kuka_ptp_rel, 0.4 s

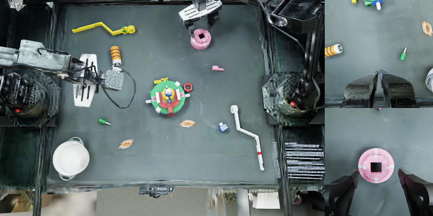R joints -43 28 -4 7 79 21, 258 -150 71, -24 -10 -97, -41 91 1, 66. L joints -5 -19 33 5 70 -1, 0 206 179, 7 -12 -99, -99 9 -8, 0. Camera -264 -1 990, 24 0 -97, -1 -100 0

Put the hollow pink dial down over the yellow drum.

R: GRIP(67.0)
L: PTP_REL {A1 14.24, A2 -4.13, A3 3.29, A4 -2.62, A5 -2.38, A6 5.71}
